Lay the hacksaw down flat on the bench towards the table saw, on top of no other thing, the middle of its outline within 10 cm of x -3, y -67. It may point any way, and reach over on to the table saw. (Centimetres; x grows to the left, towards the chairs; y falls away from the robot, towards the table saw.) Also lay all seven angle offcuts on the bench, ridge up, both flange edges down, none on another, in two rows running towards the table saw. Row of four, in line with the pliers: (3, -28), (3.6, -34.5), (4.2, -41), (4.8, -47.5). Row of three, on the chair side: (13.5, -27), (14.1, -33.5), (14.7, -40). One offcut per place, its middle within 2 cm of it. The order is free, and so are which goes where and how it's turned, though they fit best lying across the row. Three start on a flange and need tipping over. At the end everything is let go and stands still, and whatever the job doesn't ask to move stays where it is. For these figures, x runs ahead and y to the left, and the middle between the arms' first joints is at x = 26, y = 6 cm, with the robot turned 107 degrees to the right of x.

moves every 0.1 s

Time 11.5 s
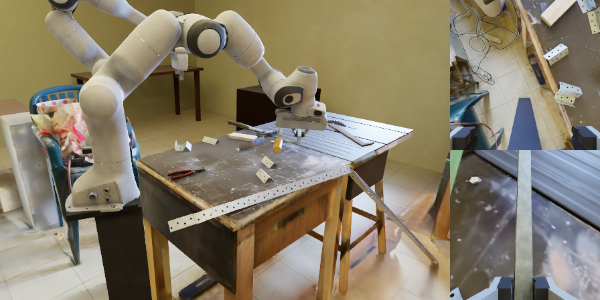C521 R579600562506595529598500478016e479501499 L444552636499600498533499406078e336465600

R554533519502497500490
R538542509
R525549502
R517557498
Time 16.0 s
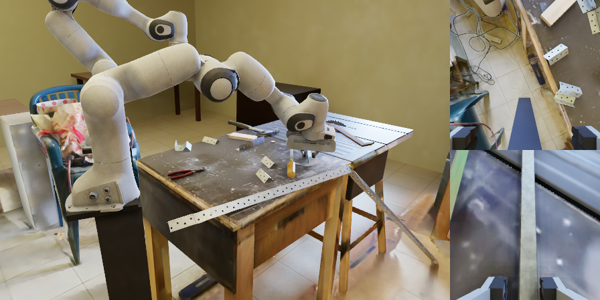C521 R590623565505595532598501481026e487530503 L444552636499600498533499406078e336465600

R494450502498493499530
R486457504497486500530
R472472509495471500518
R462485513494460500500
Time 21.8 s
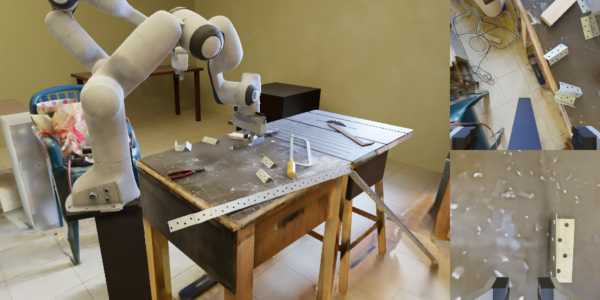C521 R526615591498600498441500581023e475499507 L444552636499600498533499406078e336465600

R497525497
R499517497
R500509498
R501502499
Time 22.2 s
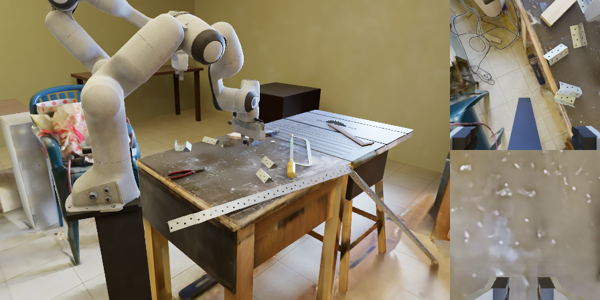C521 R525620590497600499441500581023e476502508 L444552636499600498533499406078e336465600

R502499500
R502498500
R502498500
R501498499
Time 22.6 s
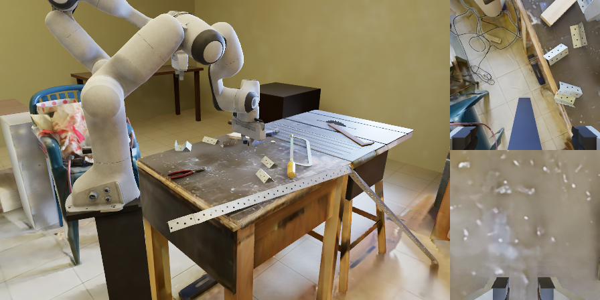C521 R525620591498600500441499581023e476502508 L444552636499600498533499406078e336465600

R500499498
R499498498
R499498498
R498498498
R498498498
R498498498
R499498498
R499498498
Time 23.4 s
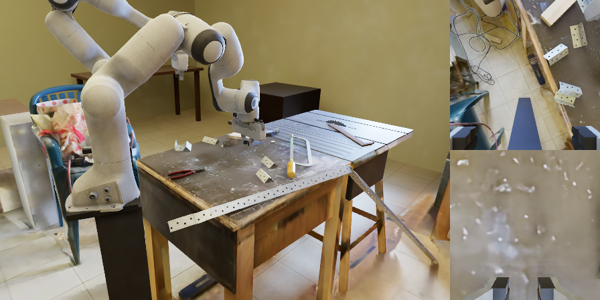C521 R525621591499600500442499581023e476502508 L444552636499600498533499406078e336465600

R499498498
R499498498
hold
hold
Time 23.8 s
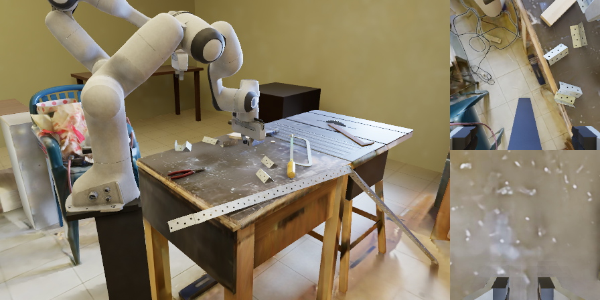C521 R525620590499600500441500581023e475501508 L444552636499600498533499406078e336465600

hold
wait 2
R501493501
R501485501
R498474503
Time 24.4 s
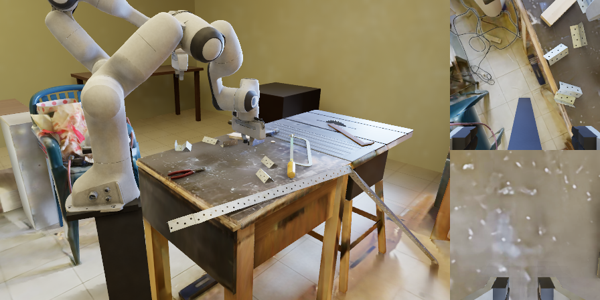C521 R526618590500600500441500581023e475500508 L444552636499600498533499406078e336465600

R494466505
R475472519500502502534
R459480532500505503534
R450490538500506504522
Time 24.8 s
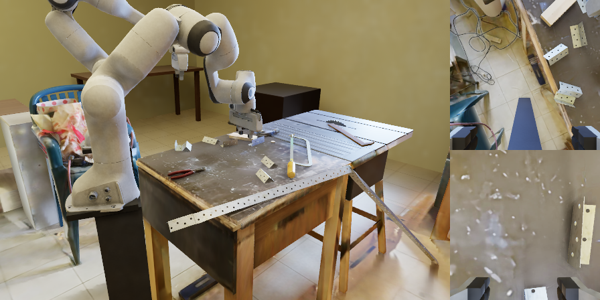C521 R521611596503600501443501582057e472496509 L444552636499600498533499406078e336465600

R449497539499506504500
R464499527499504504500
R480499514499503504500
R494499503499502504500
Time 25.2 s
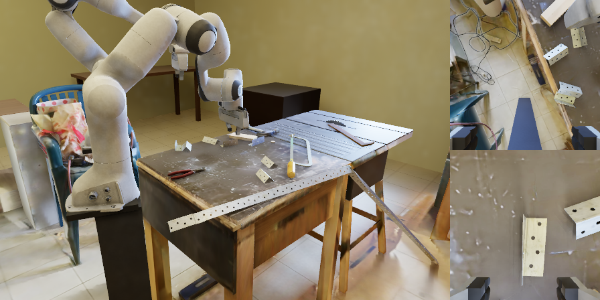C521 R509611605502600500445501584054e468495514 L444552636499600498533499406078e336465600

R501499498499502504500
R502499498500502504500
R501498499500501504500
R500498501500501503500
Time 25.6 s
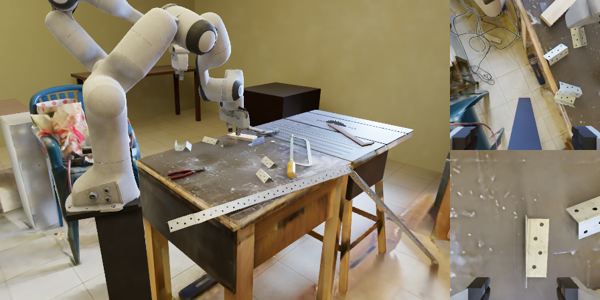C521 R510611604501600500447501585054e468495514 L444552636499600498533499406078e336465600

R499498502
R499498503
R499499503
R499500502
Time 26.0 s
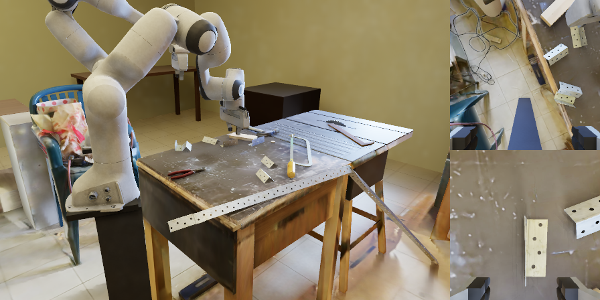C521 R510610604500600500447500585054e468495514 L444552636499600498533499406078e336465600

hold
hold
hold
hold
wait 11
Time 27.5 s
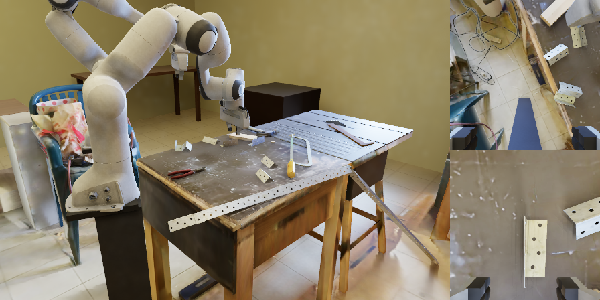C521 R510610604499600500447500585054e469495514 L444552636499600498533499406078e336465600

hold
hold
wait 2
R495503496500500500468
R488507492500500500468
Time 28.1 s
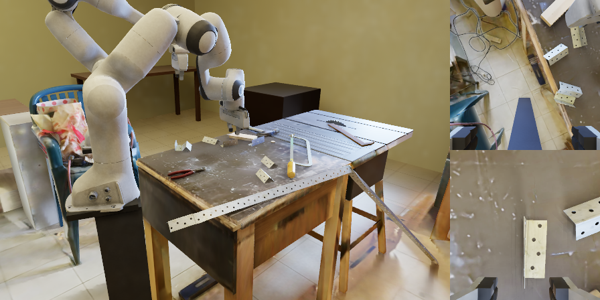C521 R509611604499600499447500585031e469496514 L444552636499600498533499406078e336465600

R488516491500500500481
R490524492
R495525494501500499509
R499525496
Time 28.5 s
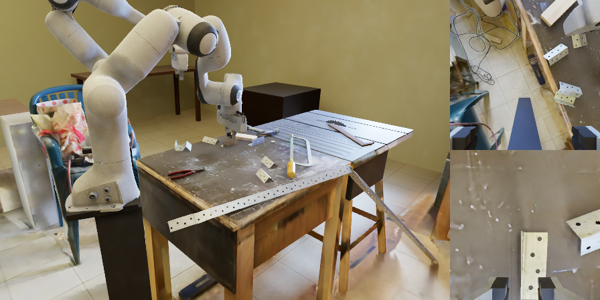C521 R506616603496600500446498584023e470497514 L444552636499600498533499406078e336465600

R502518497500500497500
R503511498499500496500
R504505499499500495500
R505502500499500495500
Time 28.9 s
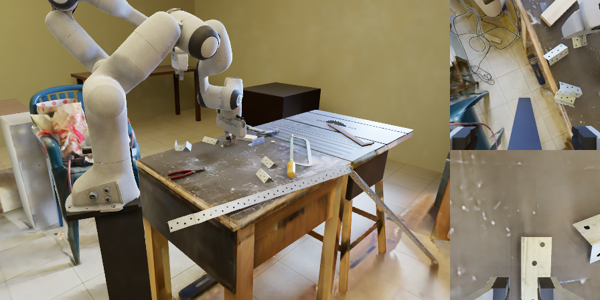C521 R505620602495600500447497584023e471499514 L444552636499600498533499406078e336465600

R505501500499500495500
R505501500499500495500
R504501500499501496500
R502500500499501497500
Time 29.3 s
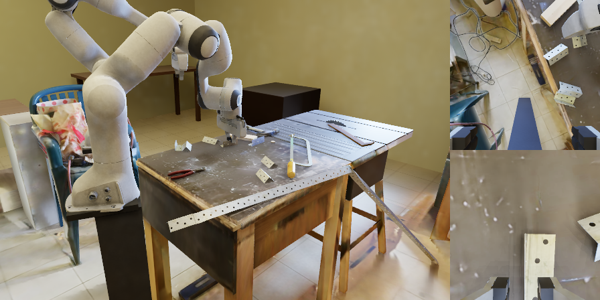C521 R506620602498600500446499584023e471499515 L444552636499600498533499406078e336465600

hold
R501498500
R501498499
R501498499
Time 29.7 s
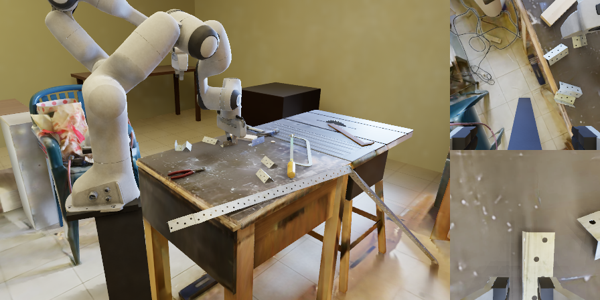C521 R506620603499600500447500584023e470499515 L444552636499600498533499406078e336465600

R501498498
R500498498
R499498498
R499498499
R499498499
R499498499
R499499498
R499499498
R499500498
R498500498
R498500498
R498500498
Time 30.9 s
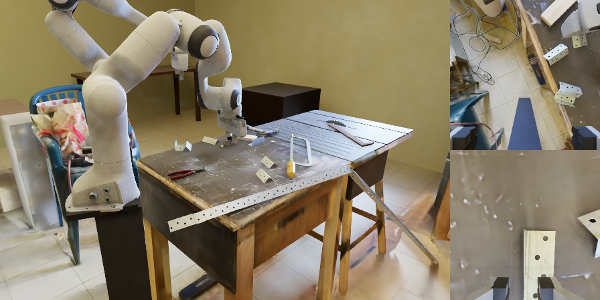C521 R507620603499600500447500585023e470499515 L444552636499600498533499406078e336465600

R499500498
hold
hold
hold
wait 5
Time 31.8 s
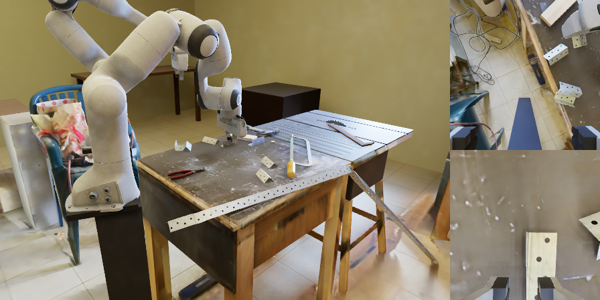C521 R507620602499600499447500585023e470499515 L444552636499600498533499406078e336465600

hold
R499500501501500500478
R499500501501500500478
R499499501501500500493
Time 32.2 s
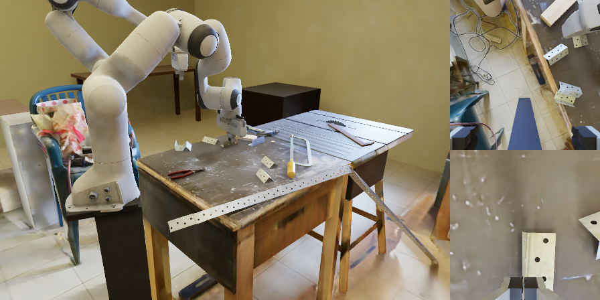C521 R506620602499600499447500585001e470498515 L444552636499600498533499406078e336465600

hold
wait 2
R500492501
R500484501
R497469497500504500499
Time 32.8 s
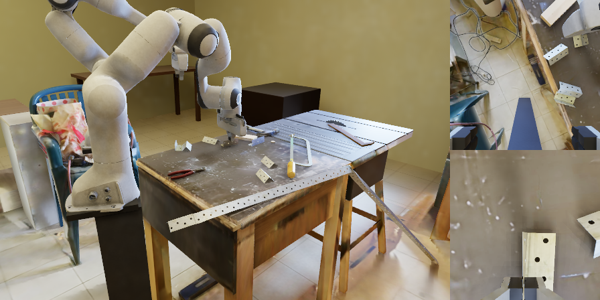C521 R507618602500600500447500585001e469497514 L444552636499600498533499406078e336465600

R494456493500507500499
R482462479498521501499
R470472466497534501499
R460485454489544500499
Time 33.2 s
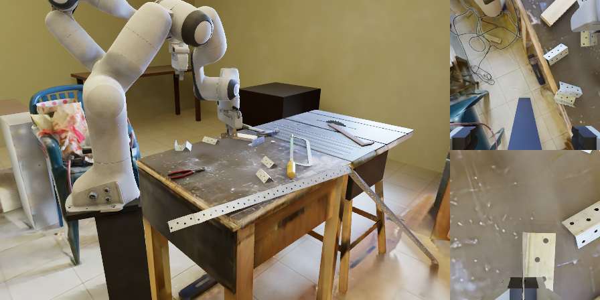C521 R503609598501600499466502594001e464489511 L444552636499600498533499406078e336465600

R455493448482549498499
R454496445472552500499
R455495448465553502499
R455493452463553508499
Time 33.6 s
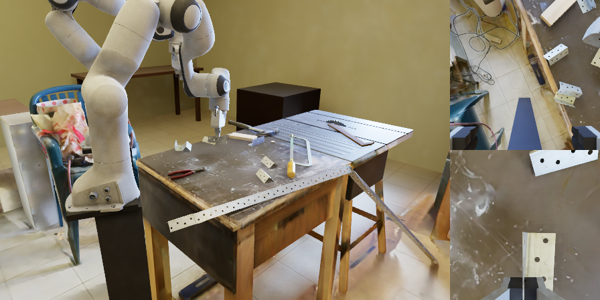C521 R489608580493595471518530594001e456481511 L444552636499600498533499406078e336465600

R456493456464553512499
R461496462468550517499
R466498466472547520499
R477506480481535517499
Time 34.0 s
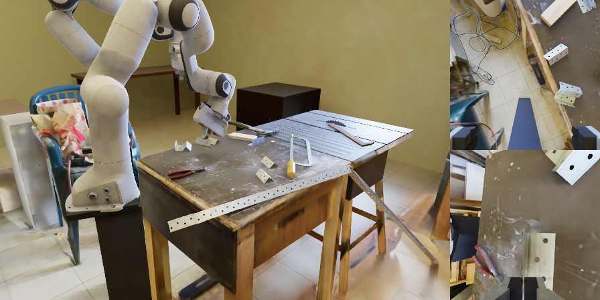C521 R476605564461579452551562560001e455481512 L444552636499600498533499406078e336465600

R485513493488524514499
R492522504495513510499
R495526511498507507499
R497526514499505506499
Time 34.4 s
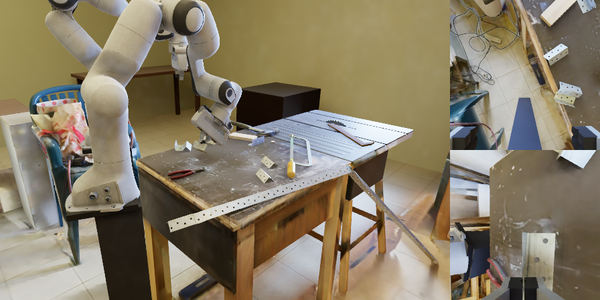C521 R474609560450572452554569547001e459484512 L444552636499600498533499406078e336465600

R498525515500504504499
R500520515501503504499
R501516514501502503499
R501511513501502503499
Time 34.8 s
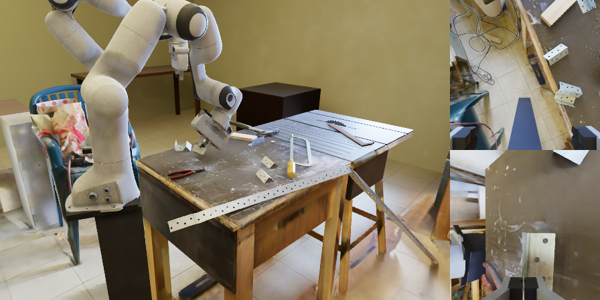C521 R473613561448571452554571546001e461487513 L444552636499600498533499406078e336465600

R502509513501502502499
R502508513501502502499
R501508513501502502499
R500508512
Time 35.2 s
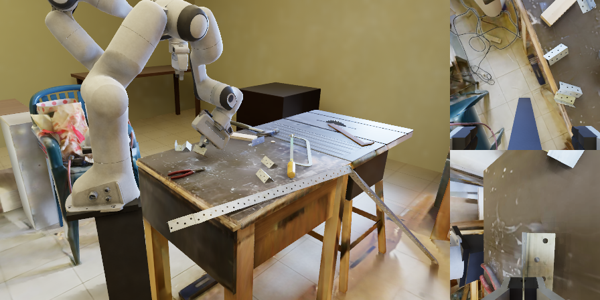C521 R474613562448571453554570546001e462488514 L444552636499600498533499406078e336465600

R499507509
R499504505
hold
R500497499
